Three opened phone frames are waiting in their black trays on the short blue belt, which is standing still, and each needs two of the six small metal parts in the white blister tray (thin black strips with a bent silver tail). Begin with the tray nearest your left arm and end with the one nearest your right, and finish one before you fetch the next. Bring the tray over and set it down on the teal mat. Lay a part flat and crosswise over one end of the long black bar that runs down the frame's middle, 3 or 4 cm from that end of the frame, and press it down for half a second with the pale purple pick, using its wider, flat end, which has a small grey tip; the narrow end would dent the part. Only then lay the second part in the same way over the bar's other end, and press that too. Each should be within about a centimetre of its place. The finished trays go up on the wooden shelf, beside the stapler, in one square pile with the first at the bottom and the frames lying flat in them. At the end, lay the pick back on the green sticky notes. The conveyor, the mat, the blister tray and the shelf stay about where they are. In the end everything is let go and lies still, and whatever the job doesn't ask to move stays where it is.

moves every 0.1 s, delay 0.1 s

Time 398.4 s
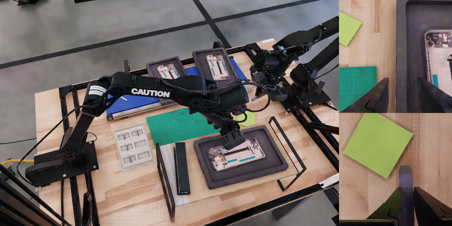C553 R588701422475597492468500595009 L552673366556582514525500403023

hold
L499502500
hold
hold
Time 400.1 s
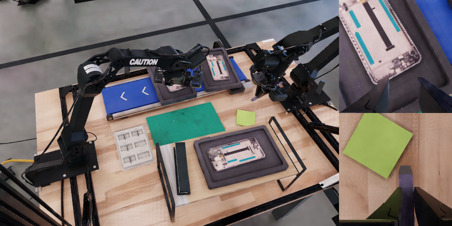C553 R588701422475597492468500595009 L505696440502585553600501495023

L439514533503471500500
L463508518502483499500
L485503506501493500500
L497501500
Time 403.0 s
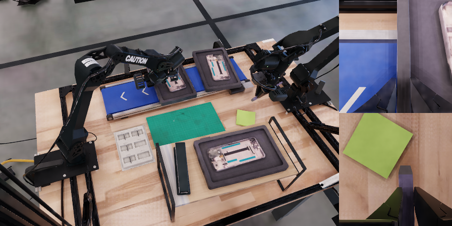C553 R588701422475597492468500595009 L483709452481582554595501531011

L501484501
L501483501
L501482501
L500488500
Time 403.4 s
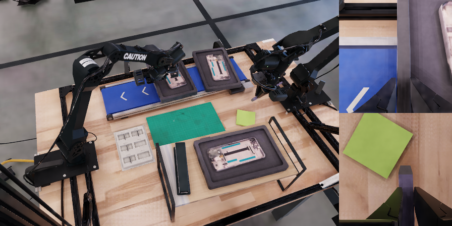C553 R588701422475597492468500595009 L483703452481582554595501531011

L500494500
hold
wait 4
L502499498500503500490
L509498490499509499490
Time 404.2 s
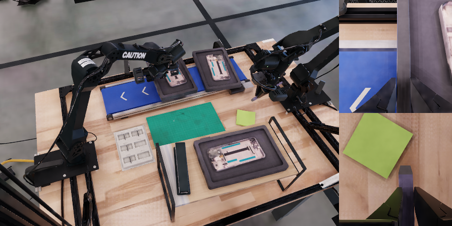C553 R588701422475597492468500595009 L483701452482582554595501531011

L516499479498517500490
L523499468497524500490
L526499460497530500490
L526499454498534500490
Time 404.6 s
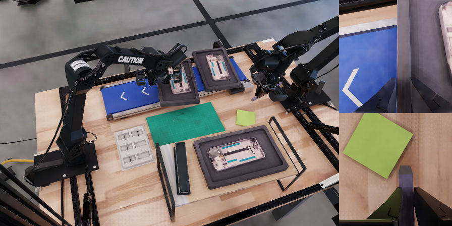C553 R588701422475597492468500595009 L490700443496584554600501506011

L525498451500536500490
L522498451501536500490
L517499453502534500490
L512500459503529499490
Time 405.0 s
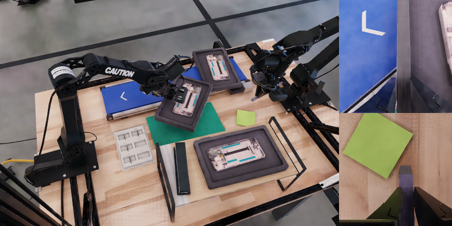C553 R588701422475597492468500595009 L500699423523584549590500457011

L508500468503523499490
L505500480502514499490
L501500492501506500490
hold
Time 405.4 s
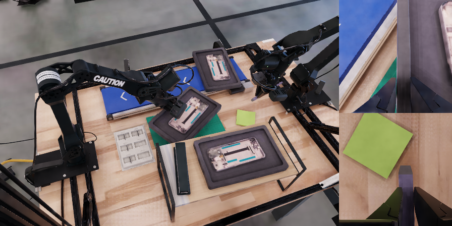C553 R588701422475597492468500595009 L503699412537582543575500434011

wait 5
L502502500500502501490
L507506501499508501490
L512513502499515502490
L516518503499522502490
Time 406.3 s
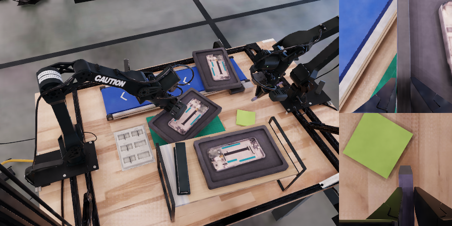C553 R588701422475597492468500595009 L504700412539583540570501429011

L518519504500525501490
L517519504500526500490
L515517504501524499490
L512514504501520499490
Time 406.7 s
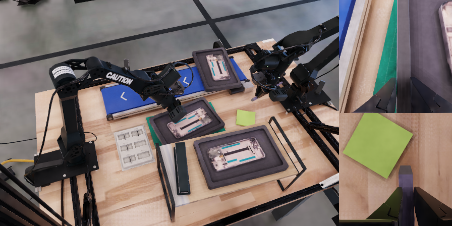C553 R588701422475597492468500595009 L511708413550583524543500410011

L508508503501512499490
L503503501501505499490
hold
hold
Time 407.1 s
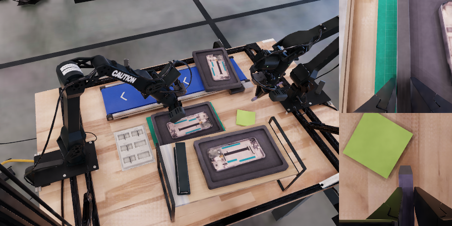C553 R588701422475597492468500595009 L513710415555582517529501404011

hold
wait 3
L500506500
L500510499
L500512500
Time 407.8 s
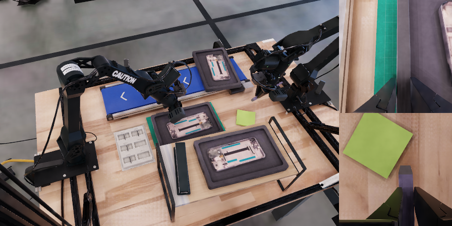C553 R588701422475597492468500595009 L513712414555582517529500404011

L501511500
L500509500
L501506500
L500504501
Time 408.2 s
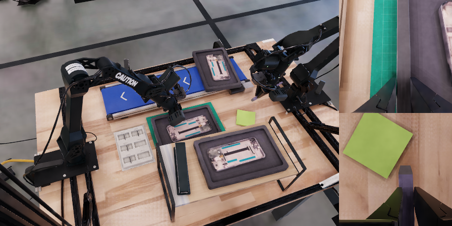C553 R588701422475597492468500595009 L513716414555582517529500404011

L500503500
L499502501
hold
L500501500500500501514
